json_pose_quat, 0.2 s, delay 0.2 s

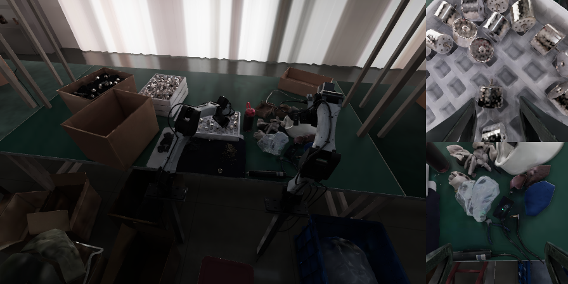R 275 -348 305, 48 0 -88, 0 -100 0, 98. L 533 54 47, 49 -22 -84, -65 -74 -18, 46. Camera -490 0 918, 69 9 -72, 13 -99 0
{"right": {"position": [0.275, -0.348, 0.305], "rotation": [0.001, 0.969, -0.002, 0.248], "gripper": 0.098}, "left": {"position": [0.533, 0.054, 0.047], "rotation": [0.013, 0.891, -0.358, 0.279], "gripper": 0.046}}

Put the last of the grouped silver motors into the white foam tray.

{"right": {"rotation": [0.001, 0.969, -0.002, 0.249]}, "left": {"position": [0.534, 0.055, 0.051], "rotation": [0.015, 0.890, -0.357, 0.283]}}
